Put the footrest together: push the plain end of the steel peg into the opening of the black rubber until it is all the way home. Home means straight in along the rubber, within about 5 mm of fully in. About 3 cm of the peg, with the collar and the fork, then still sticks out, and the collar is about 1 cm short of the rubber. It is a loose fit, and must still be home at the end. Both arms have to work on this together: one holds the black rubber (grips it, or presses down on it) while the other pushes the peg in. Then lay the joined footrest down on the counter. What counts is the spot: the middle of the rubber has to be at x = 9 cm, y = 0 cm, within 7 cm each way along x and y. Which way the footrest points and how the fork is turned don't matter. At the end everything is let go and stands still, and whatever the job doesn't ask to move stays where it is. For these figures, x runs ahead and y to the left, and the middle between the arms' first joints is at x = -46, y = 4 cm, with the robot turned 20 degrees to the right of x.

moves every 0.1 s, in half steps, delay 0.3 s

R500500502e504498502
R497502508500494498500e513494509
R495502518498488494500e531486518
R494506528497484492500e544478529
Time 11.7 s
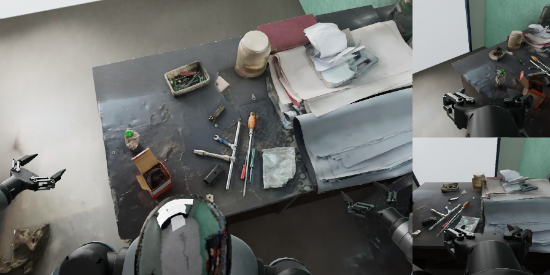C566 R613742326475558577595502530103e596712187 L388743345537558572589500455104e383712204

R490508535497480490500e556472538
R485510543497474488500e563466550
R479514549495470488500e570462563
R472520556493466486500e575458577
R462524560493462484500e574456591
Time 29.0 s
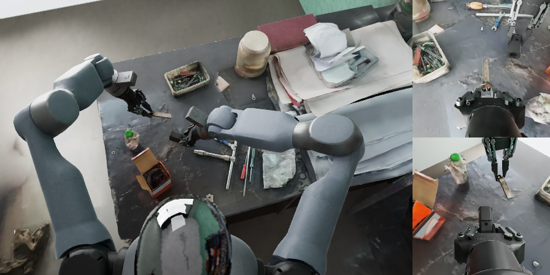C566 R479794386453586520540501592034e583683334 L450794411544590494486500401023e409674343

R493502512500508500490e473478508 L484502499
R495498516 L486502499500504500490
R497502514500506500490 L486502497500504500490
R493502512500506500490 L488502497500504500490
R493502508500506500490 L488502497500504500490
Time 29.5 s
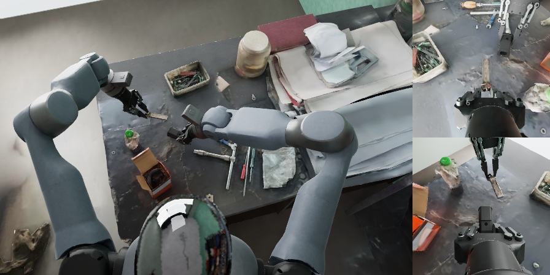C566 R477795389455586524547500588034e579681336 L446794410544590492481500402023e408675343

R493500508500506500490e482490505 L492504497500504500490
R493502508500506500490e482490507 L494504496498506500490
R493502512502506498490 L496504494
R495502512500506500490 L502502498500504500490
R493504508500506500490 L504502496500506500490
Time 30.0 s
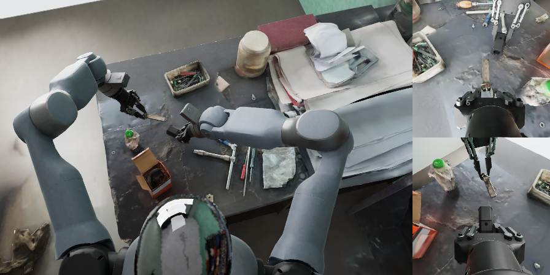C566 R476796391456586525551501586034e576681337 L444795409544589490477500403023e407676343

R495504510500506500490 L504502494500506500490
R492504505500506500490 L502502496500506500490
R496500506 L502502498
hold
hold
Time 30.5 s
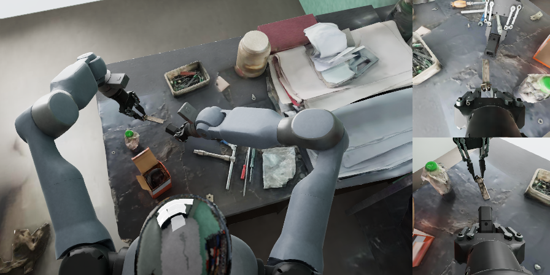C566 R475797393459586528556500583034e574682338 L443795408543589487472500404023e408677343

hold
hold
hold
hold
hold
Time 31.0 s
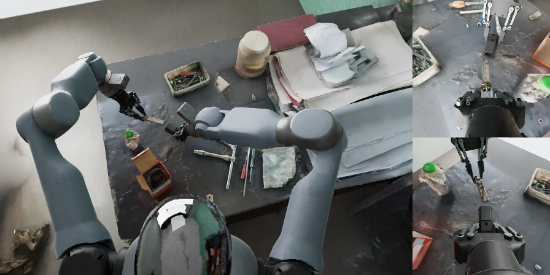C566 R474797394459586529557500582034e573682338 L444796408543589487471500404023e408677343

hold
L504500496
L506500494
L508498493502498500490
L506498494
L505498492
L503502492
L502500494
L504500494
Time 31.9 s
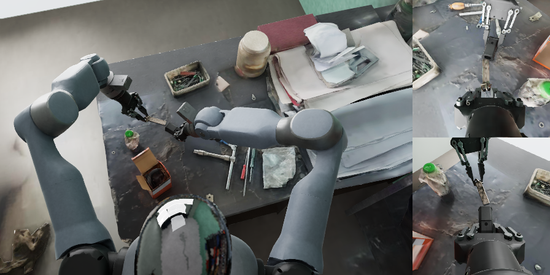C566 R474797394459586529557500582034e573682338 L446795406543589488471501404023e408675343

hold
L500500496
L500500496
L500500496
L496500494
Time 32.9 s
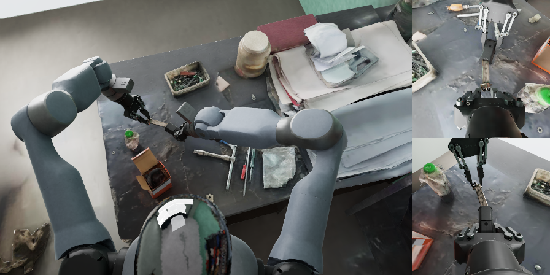C566 R474797394459586529557500582034e573682338 L448795404543589488471501404023e408673343

L506500502498512500490
L508500503498512500490
L506500502500508500490
L506502502500508500490
L506502502500510500490
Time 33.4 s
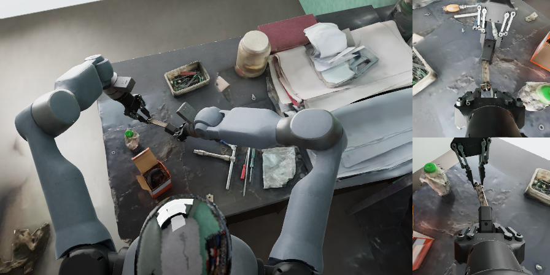C566 R474797393459587529557500582034e573682338 L449795405542589485466501406023e409675343

L508502503500512500490
L508500505500512500490
L510500505498512500490e506526506
L508502505498512500490e506528506
L506502502500508498490
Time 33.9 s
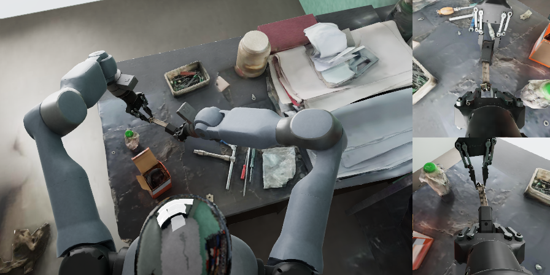C566 R474797393459587529557500582034e573682338 L450795406541589482458501409023e412678345

L504502502500506500490
L506502500500508502490
L510502501500510500490
L510500501500510500490
L508500501500508500490
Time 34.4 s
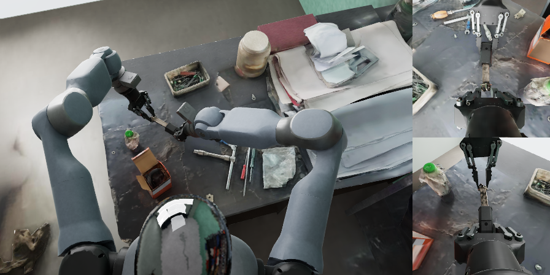C566 R474797394459586529557500582034e573682338 L452795407539589478450501413023e415682347

L508500501e500514502
L506502498e492510499
L506500496
L506500494
L508500495
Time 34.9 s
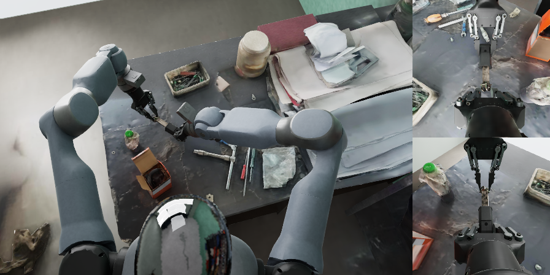C566 R474797394459586529557500582034e573682338 L455795407537589475444501417023e417684348

L506500494
L504500494
L504498494
L504498494
L502500494e488502497
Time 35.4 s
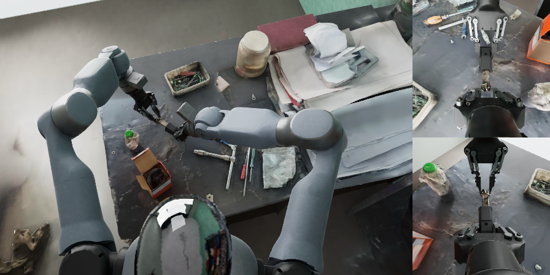C566 R474797394459586529557500582034e573682338 L457796405538589475444501417023e416684347

L502500494e488504497
L508500495
L510502493
L508500495
L506498494
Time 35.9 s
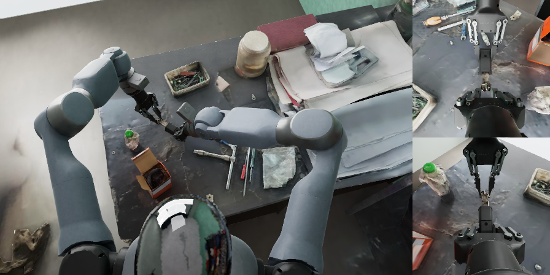C566 R474797394459586529557500582034e573682338 L458796404537589475444501417023e415683347

L506498494
L506498494
L504500494
L504500496
L504500496
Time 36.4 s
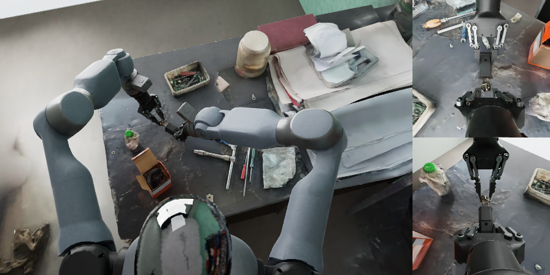C566 R474797394459586529557500582034e573682338 L461796402538589475444501417023e415682347

L504500494e490504497
L506500494e490504497
L508500495
L506500494
L506500494
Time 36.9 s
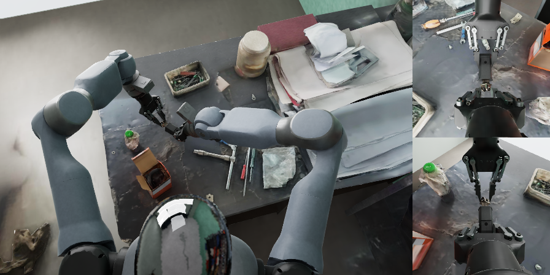C566 R474797394459586529557500582034e573682338 L462796401537590476444501417023e414681346

L504500496
L504500496
L504500496
L504500496
L504500496
L504500496
L504500496
R498506500 L504506496
R500514500 L504514496
R500518502 L504518496
R500516502 L504516498
R500508504 L504508500
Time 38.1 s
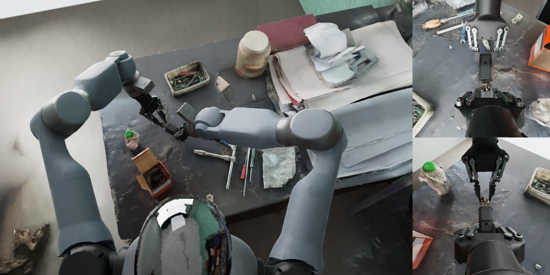C566 R475798393459587529557500582034e573683338 L463796401537590476445501417023e413681346

R500508502 L504508498
R500510502 L504510498
R498512502 L504512498
R498512502 L504512498
R500512502 L504512498
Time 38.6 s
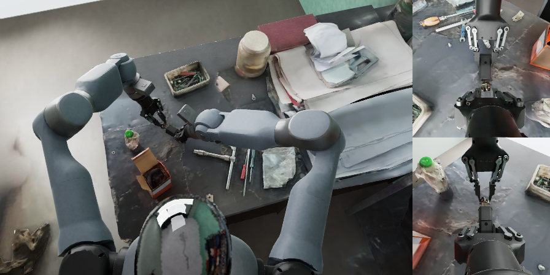C566 R475801393459587529557500582034e573685339 L463799401537590476445501417023e414683346

R500512502 L506512498
R500510502 L504510498
R500506502 L504506498e496514500
R498508502 L504508498e496516500
R498510502 L504510498
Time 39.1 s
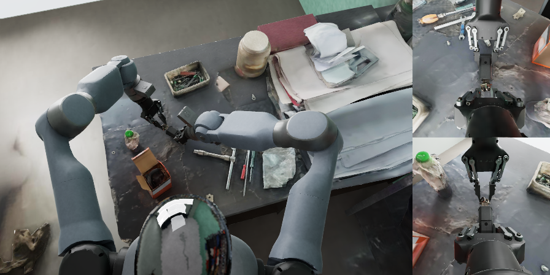C566 R475804393459587529557500582034e572686339 L463802401537590476445501417023e414685347

R498510502 L502510496
R498510502 L504510498
R500508502 L504508498
R500506502 L506506498
L506502498
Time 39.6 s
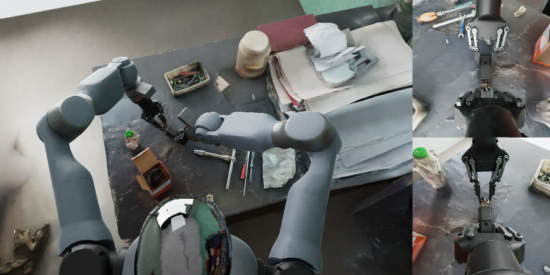C566 R474806393459587528557500582034e572688339 L463804401537590476445500417023e414687347

L504502498
L504500498
L504500498
L504502498
L504500498
L504500498
R500500502500500500526 L504500498500502500524
R500500504500500500526 L504500498500502500524
R500502502500500500524 L504502500500502500520
R502504496500500500508 L494502502500500500506
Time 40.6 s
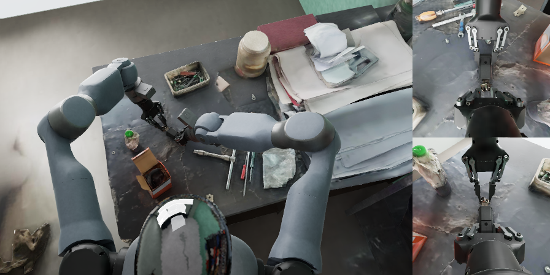C566 R474807393459587528557500582035e571688339 L463805401537590476445501417024e414688347

R502504496 L494500502
R502504496 L494498502
R502504498 L494500502
R502502498 L496500502
hold
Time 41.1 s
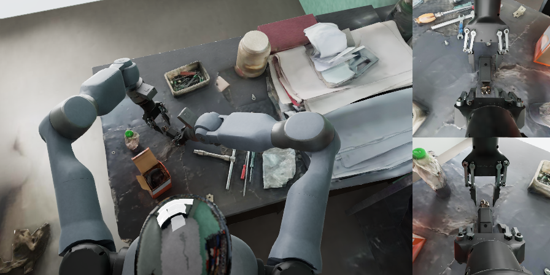C566 R474806394458586529557500582059e571688339 L464805400538589475444501417045e415688347

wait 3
R502484500 L500482500
R502466500 L500466502
R502440500 L498442506
R502424496 L496430504
R508420493 L493424508
R513422489 L489426509
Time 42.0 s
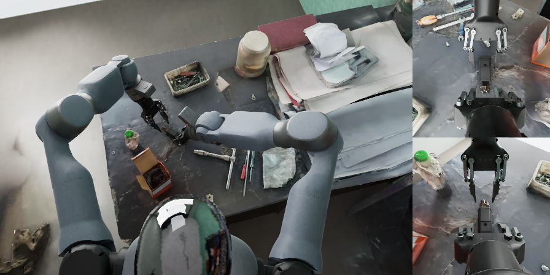C566 R475803393459587529558500582059e573685338 L463800401537589475443500418045e413685346

R513438487 L487440511
R511450489e507444486 L489450513
R507474492e497460492 L495474508
R502488500 L500490506
R496500496
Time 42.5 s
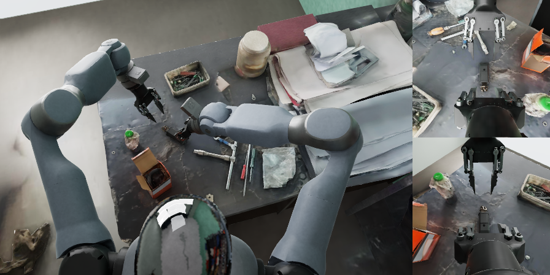C566 R479786391459586529558500582059e579675335 L460783402537589475443500418045e410677344

R496498498
R496498500
hold
hold
hold
hold
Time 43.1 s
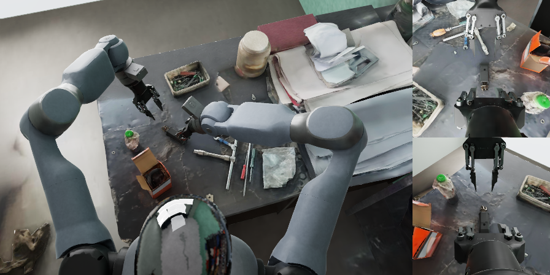C566 R479783390459586529557500582059e579670334 L459781403537589475443501417045e410676344

hold
hold
hold
hold
hold
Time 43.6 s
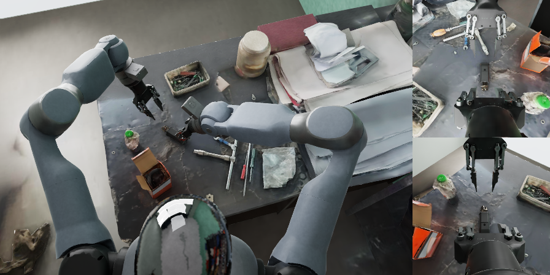C566 R479783390459586529557500582059e579670334 L459781403538589475444501417045e410676344

hold
hold
hold
hold
hold
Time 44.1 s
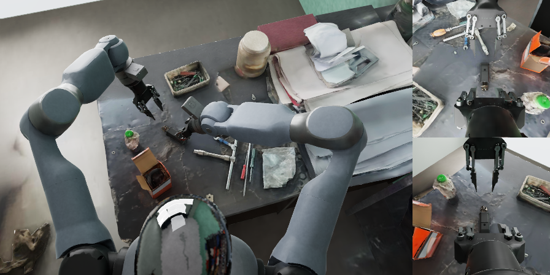C566 R479783390459586529557500582059e579670334 L459781403538589475444501417045e410676344

done
